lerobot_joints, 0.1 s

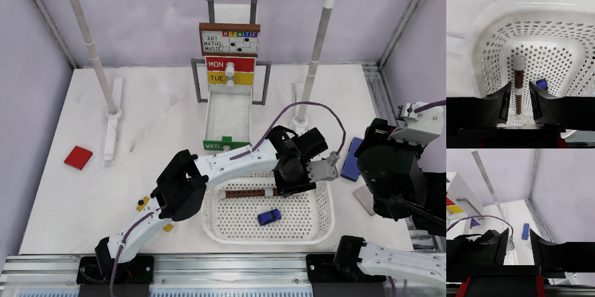R joints 63 42 76 -69 77 34, 183 -305 392, 95 -28 -13, -28 -96 0, 47. L joints -65 139 126 -58 7 21, 217 -167 56, 2 -34 -94, -100 -6 0, 39. Camera -175 0 944, 51 2 -86, 0 -100 -2
{"right_j1.pos": 63.5, "right_j2.pos": 41.6, "right_j3.pos": 76.2, "right_j4.pos": -69.0, "right_j5.pos": 77.0, "right_j6.pos": 33.8, "right_grip.pos": 53, "left_j1.pos": -64.7, "left_j2.pos": 139.1, "left_j3.pos": 125.7, "left_j4.pos": -57.8, "left_j5.pos": 6.8, "left_j6.pos": 21.0, "left_grip.pos": 43}

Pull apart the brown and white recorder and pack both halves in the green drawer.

{"right_j1.pos": 63.5, "right_j2.pos": 41.6, "right_j3.pos": 76.2, "right_j4.pos": -69.0, "right_j5.pos": 77.0, "right_j6.pos": 33.8, "right_grip.pos": 54, "left_j1.pos": -64.4, "left_j2.pos": 140.1, "left_j3.pos": 122.7, "left_j4.pos": -54.4, "left_j5.pos": 7.2, "left_j6.pos": 21.5, "left_grip.pos": 43}
